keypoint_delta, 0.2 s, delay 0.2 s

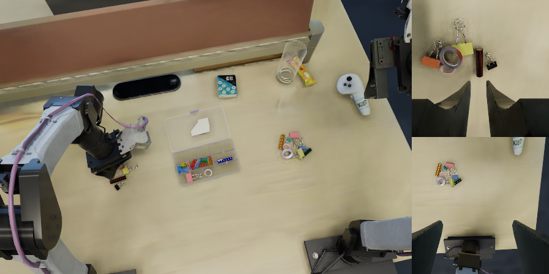R 355 551 328, -6 90 44, 99 0 13, 87. L -244 820 242, 31 94 -16, 32 -26 -91, 19. Camera 868, 0 92 38, 100 0 0

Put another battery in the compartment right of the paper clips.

R500500500500500500500500500 L497504497499498496496501504
